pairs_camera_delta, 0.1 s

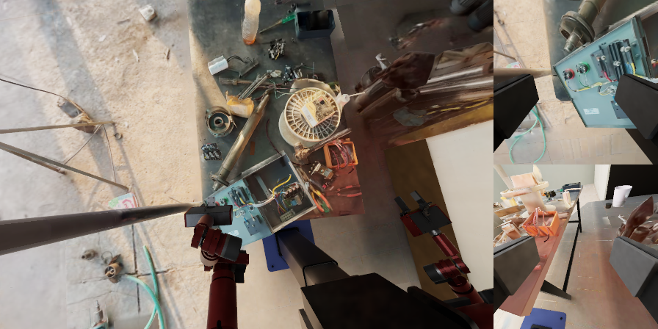R 688 141 871, -31 -80 51, 95 -25 17, 74. L -124 167 789, -1 -6 100, 100 -5 0, 78. Camera 1009, 0 -13 -99

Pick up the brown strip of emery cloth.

R: position x=-12 y=-12 z=-11 rotation rx=-2.4 ry=-7.4 rz=+1.5 grip=-5 | L: position x=+30 y=-40 z=+1 rotation rx=+4.0 ry=+0.4 rz=+3.5
